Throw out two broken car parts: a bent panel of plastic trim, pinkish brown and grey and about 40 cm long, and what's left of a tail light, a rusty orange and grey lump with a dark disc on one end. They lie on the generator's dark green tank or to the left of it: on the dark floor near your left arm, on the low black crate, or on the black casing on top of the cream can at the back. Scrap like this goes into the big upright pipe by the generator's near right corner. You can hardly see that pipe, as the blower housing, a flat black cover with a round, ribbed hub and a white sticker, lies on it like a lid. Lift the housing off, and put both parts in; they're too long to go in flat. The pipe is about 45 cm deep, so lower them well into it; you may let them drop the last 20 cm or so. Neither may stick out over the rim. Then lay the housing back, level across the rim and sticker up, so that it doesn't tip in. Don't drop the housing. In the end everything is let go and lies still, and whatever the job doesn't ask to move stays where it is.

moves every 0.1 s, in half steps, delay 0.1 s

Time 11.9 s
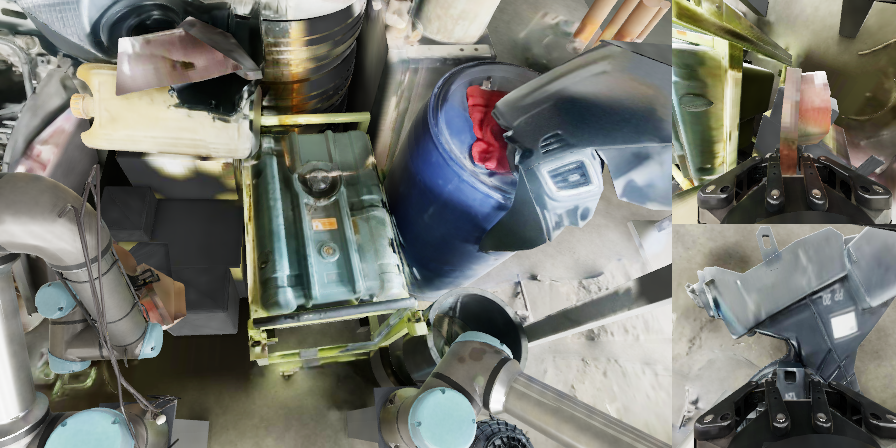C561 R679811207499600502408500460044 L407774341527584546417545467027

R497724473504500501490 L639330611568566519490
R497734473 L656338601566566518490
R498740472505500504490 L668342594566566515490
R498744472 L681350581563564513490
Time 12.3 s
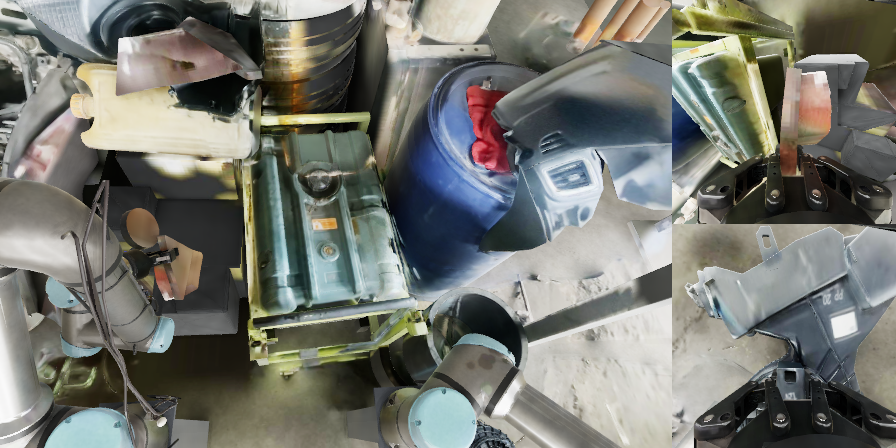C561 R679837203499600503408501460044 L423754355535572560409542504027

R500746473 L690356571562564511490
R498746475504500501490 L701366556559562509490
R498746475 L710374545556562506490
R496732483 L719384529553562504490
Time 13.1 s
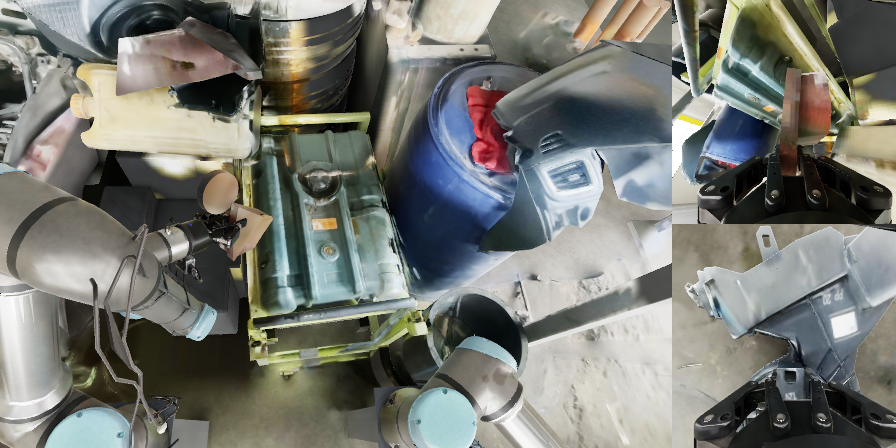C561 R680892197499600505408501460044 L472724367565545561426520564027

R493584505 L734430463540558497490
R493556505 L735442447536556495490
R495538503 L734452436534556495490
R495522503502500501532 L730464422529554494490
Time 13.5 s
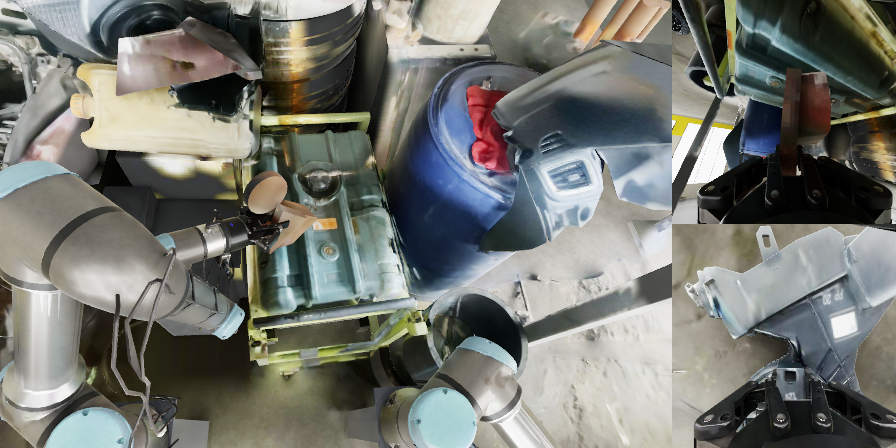C561 R680902197499600505408501460044 L500716364579535551443509582027

R495514503502500501532 L728472409527554494490
R495508503502500501532 L712482403524550494490
R496506505502500501532 L697488402521548494490
R495504506502500501530 L660494414515538495490
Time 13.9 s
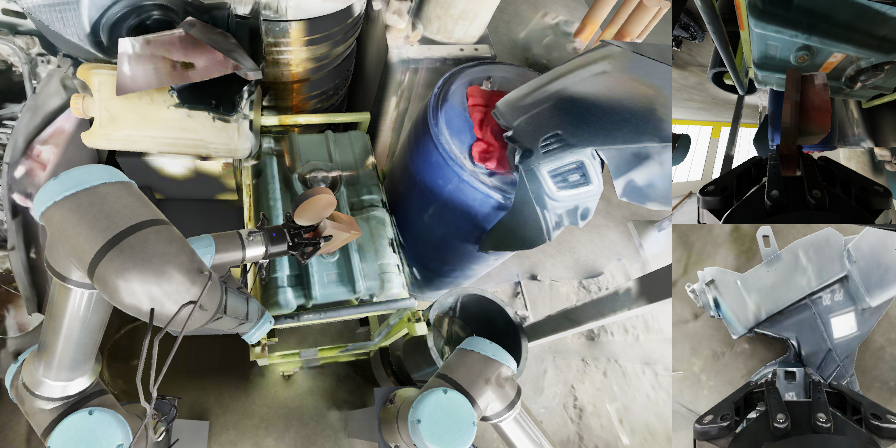C561 R680904197498600506408501460053 L528712354589528535463500593027

R495504506502500501515 L627498428512532495490
R493504505 L583500450508520497490
R493504505 L550500467504512498490
R493504505 L526500483503506500490
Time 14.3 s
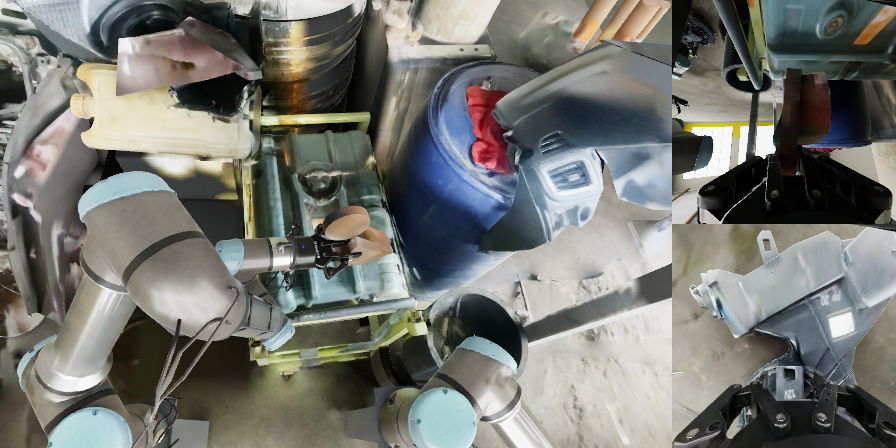C561 R680904197498600506408501460076 L544712345594525524476495597027

R493504505 L514498491
R493504505 L507498495
R493504505
R496504505
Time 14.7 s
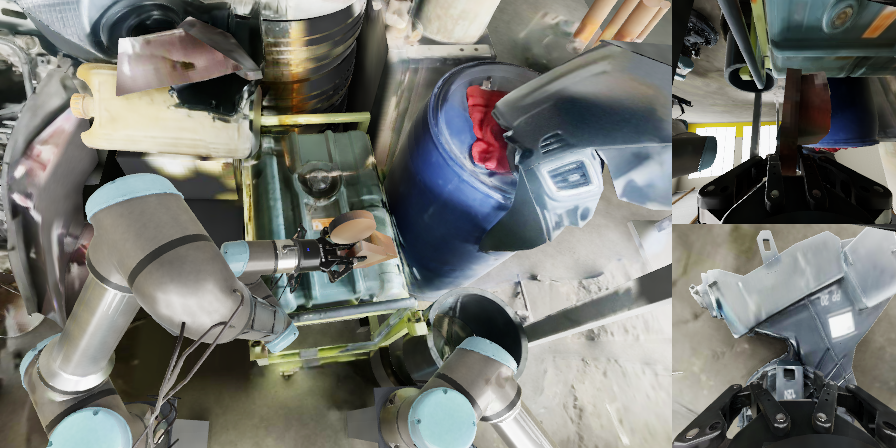C561 R680904197498600506408501460076 L546712343594525523478495597027

R496504505
R497502503
hold
hold
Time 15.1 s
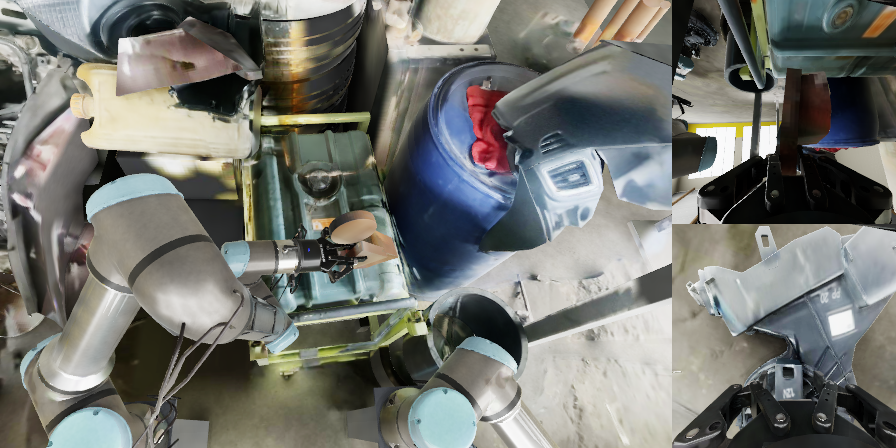C561 R679904198498600506408501460076 L547712343594525523478494597027

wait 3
R501476498
R501452498
R505396504500500503500
R509346505500500506500
R508302531504500514500
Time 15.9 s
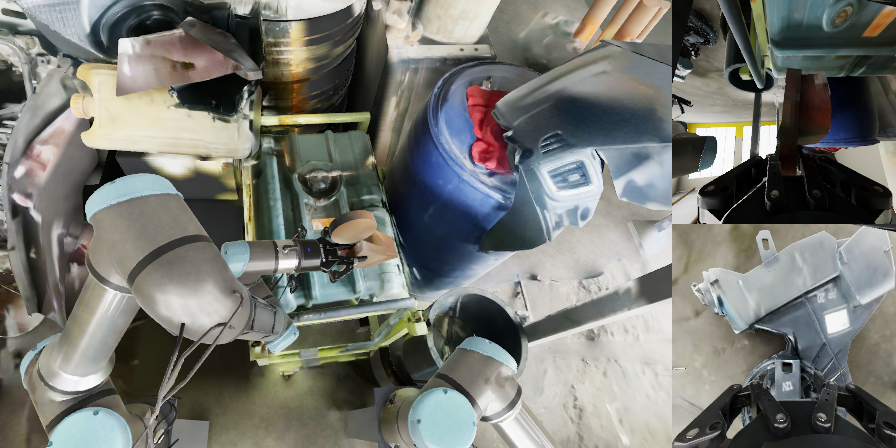C561 R679899199497600507408500460076 L547712343594525523478494597027

R506274553504498522500
R505256576505498528500
R505248589502496531500
R504244599499494528500
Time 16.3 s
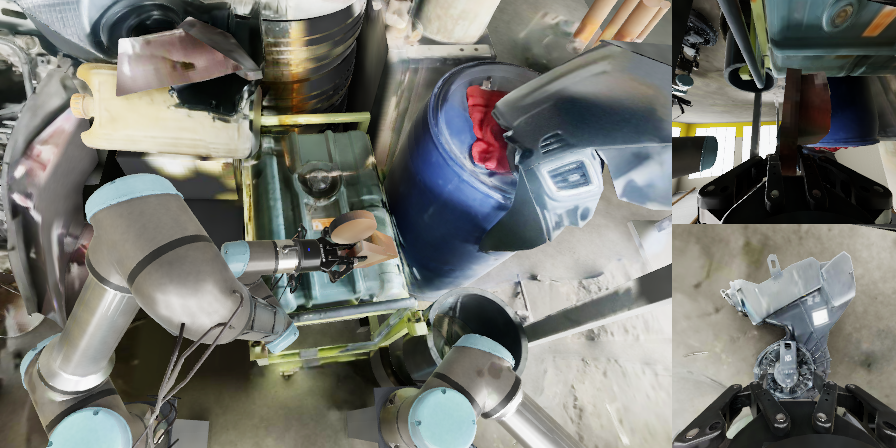C561 R680874204489599509409494459076 L547712343594525523478494597027

R503242603495492527500
R502244608492488525500
R499244611490486521500
R496246614486484517500
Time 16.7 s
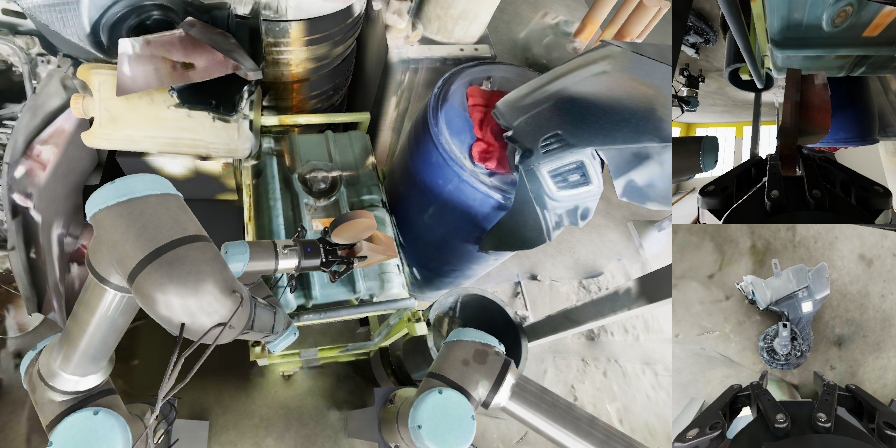C561 R680843216477597507412482457076 L547712343594525523478494597027

R494248617484482512500
R491252622481480507500
R487254627479478503500
R483258632479476497500
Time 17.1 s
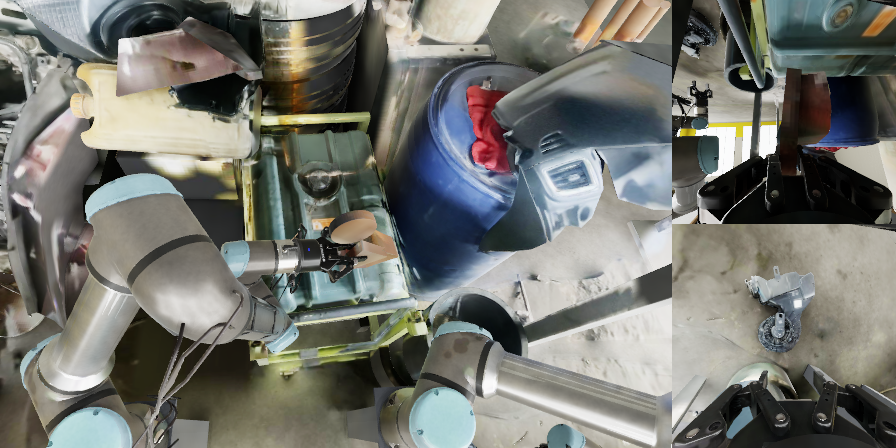C561 R680813230471596499416474452076 L547712343594525523478494597027

R479262636477476493500
R477266642476472487500
R473270646478470483500
R468274652479468479500
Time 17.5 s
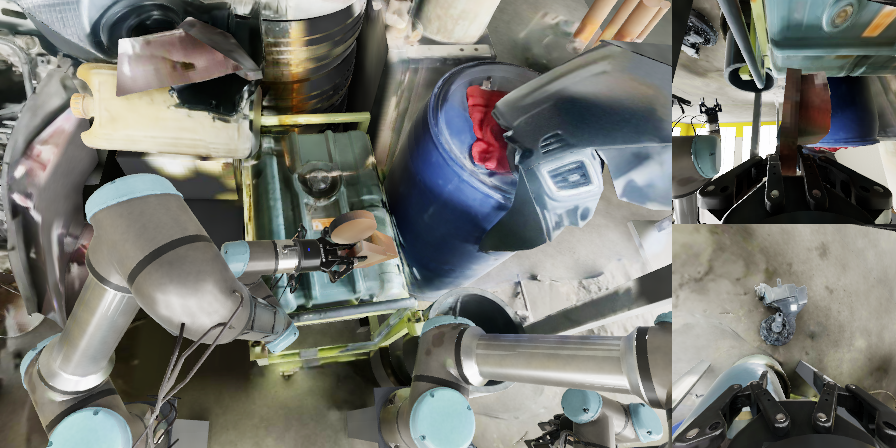C561 R678784246474596487421471446076 L547712343594525523478494597027

R461278657480466474500
R454282662482464469500
R449286665485462466500
R441290668490460462500
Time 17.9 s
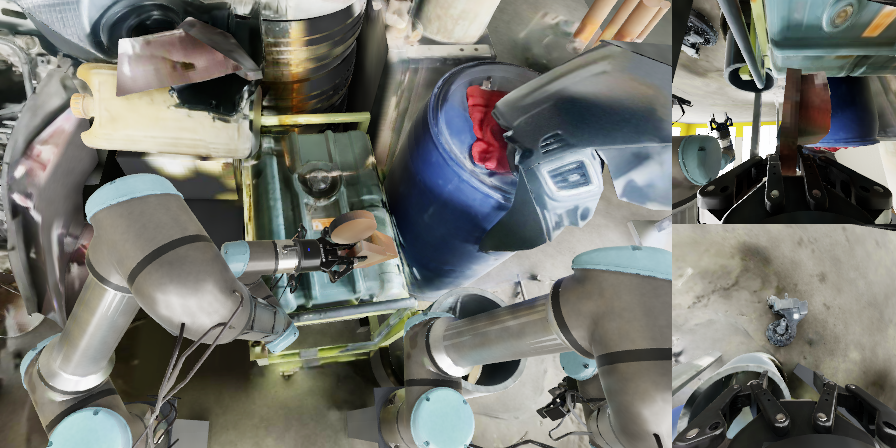C561 R675761263484596477426473438076 L547712343594525523478494597027

R434294670493460462500
R419300671497458460500
R411304672500458460500
R400306670504456461500
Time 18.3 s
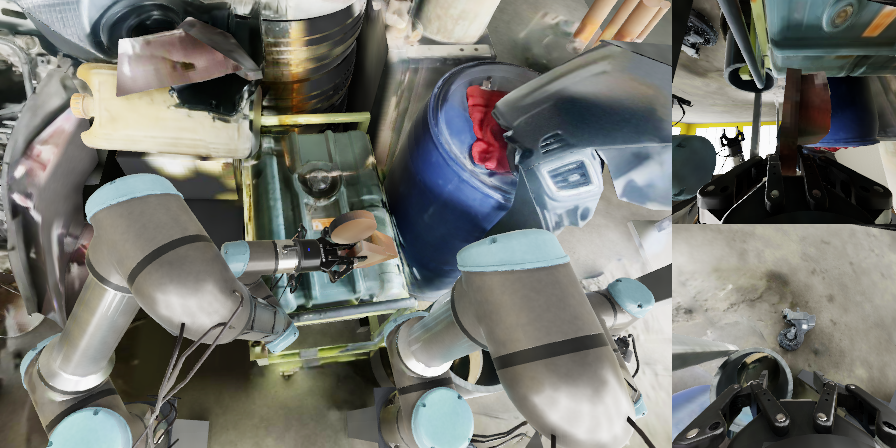C561 R667733286505596472435482426076 L547712343594525523478494597027

R389310666509456463500
R375314662512454465500
R363318657515452468500
R346322649517452472500
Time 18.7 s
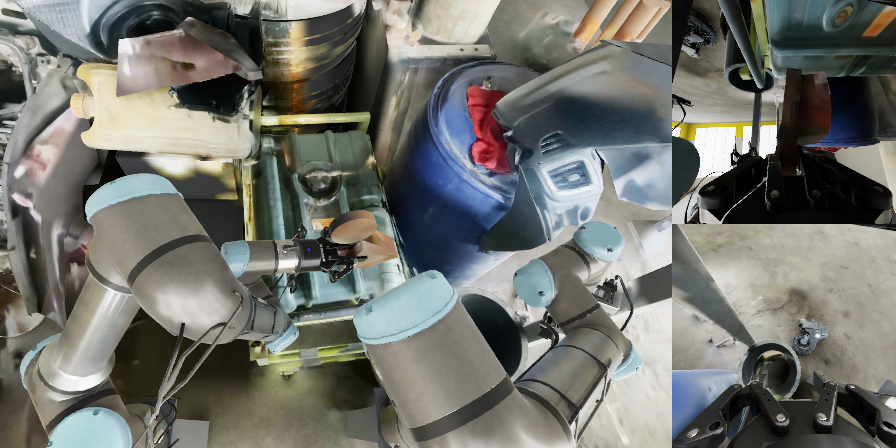C561 R654710306525594477448493415076 L547712343594525523478494597027

R334328642518450476500
R319336634519450482500
R309342625519450485500
R294352615516448490500
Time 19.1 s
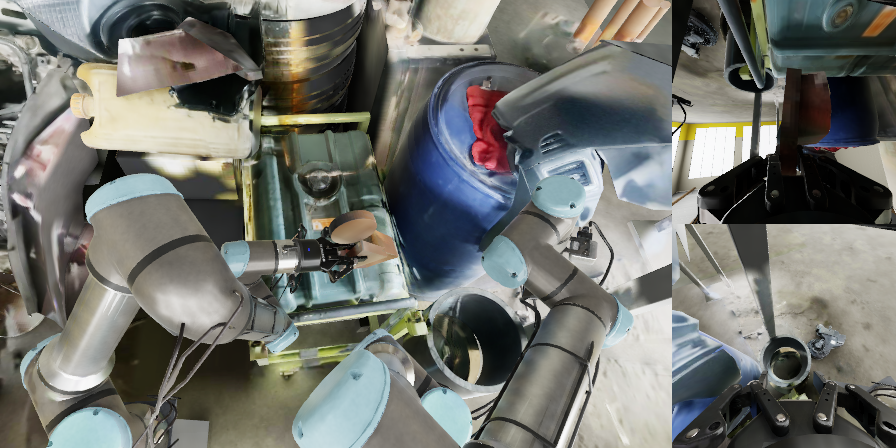C561 R635690324538592490467504406076 L547712343594525523478494597027

R283360605514448493500
R271374592510446498500
R262386584506446500500
R251406572500446503500
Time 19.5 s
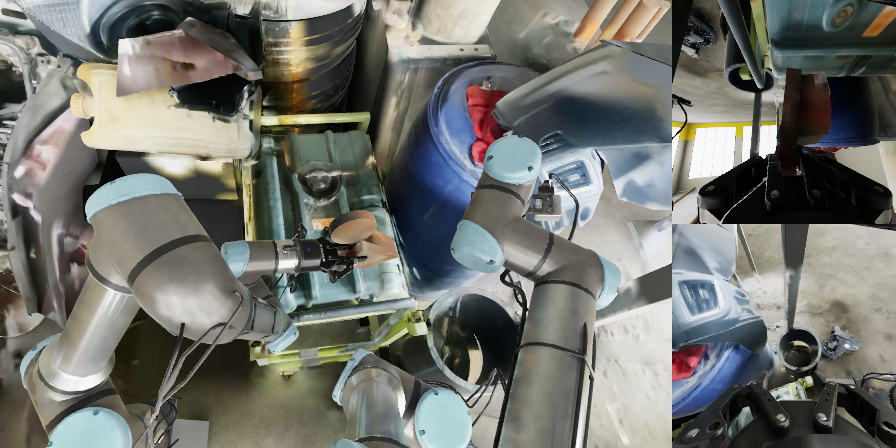C561 R610674338541591504488510401076 L547712343594525523478494597027

R243422563496446505500
R236446551489448504500
R230464538483448504500
R236486522479452500500
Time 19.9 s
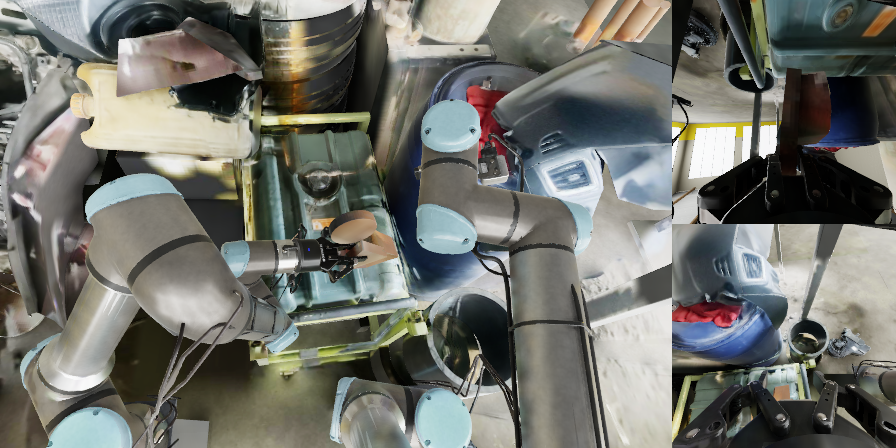C561 R579664347538592512510508401076 L547712343594525523478494597027

R244502510476454500500
R286512502479464497500
R325518493481470497500
R382514492487482497500
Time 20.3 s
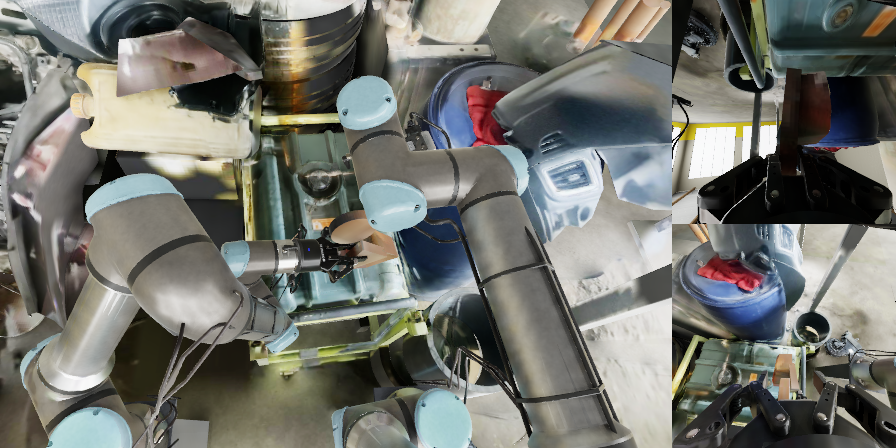C561 R549664349535593510529499404076 L547712343594525523478494597027

R427510495491488498500
R460504497496494499500
R480500499
R490498499
